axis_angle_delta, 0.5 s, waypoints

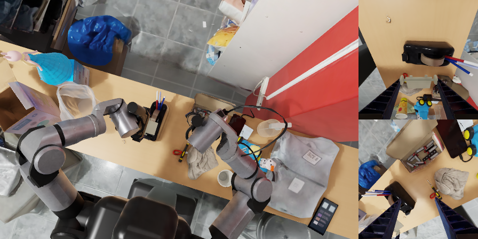R 407 -77 221, 16 9 -98, -63 -76 -18, 72. L 353 122 176, 3 -11 -99, 100 0 3, 75. Camera 307 -56 1338, 10 5 -99, 30 -95 -2

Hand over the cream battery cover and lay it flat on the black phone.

right position: -3.4 8.3 -2.9; rotation: 0.27 0.69 -0.67 28.0; gripper: 7.1
left position: -1.4 -5.7 0.7; rotation: -0.26 -0.01 0.96 30.9; gripper: 3.5
